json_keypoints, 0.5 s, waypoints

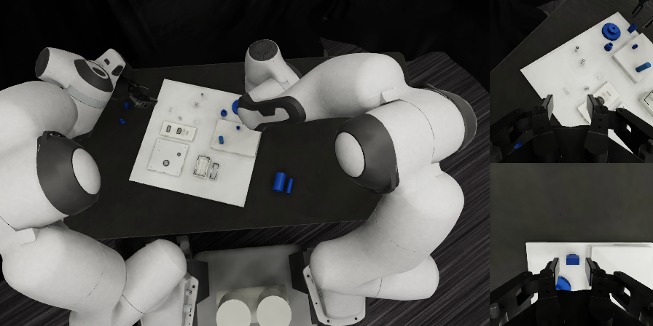R 509 -73 64, -2 0 -100, -95 31 2, 36. L 561 270 135, 15 -50 -85, -83 -53 17, 46. Camera 20 7 1091, 30 -2 -95, -9 -100 -1
{"right": {"points": [510.5, -72.6, 184.1, 535.0, -81.1, 63.7, 482.0, -64.0, 64.6]}, "left": {"points": [543.0, 329.8, 237.3, 533.7, 252.0, 140.6, 588.4, 287.3, 129.5]}}

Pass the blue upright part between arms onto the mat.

{"right": {"points": [509.2, -72.1, 159.7, 534.1, -80.1, 39.3, 480.9, -62.8, 40.1]}, "left": {"points": [519.0, 272.1, 230.3, 504.1, 185.4, 142.4, 564.4, 209.3, 133.0]}}
